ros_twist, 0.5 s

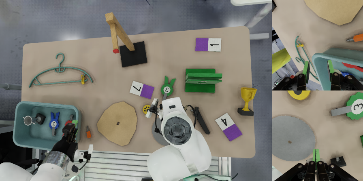R 388 -237 62, 0 0 -100, 87 -49 0, 0. L 347 199 149, 57 10 -81, -81 24 -54, 41. Camera 467 -210 860, 5 19 -98, 1 -98 -19

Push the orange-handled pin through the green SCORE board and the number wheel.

right_twist: {linear: {x: 0.000, y: 0.000, z: 0.000}, angular: {x: 0.00, y: 0.00, z: 0.00}}
right_gripper: {position: 0.000}
left_twist: {linear: {x: -0.069, y: -0.012, z: -0.022}, angular: {x: 0.53, y: 0.04, z: -0.46}}
left_gripper: {position: 0.042}
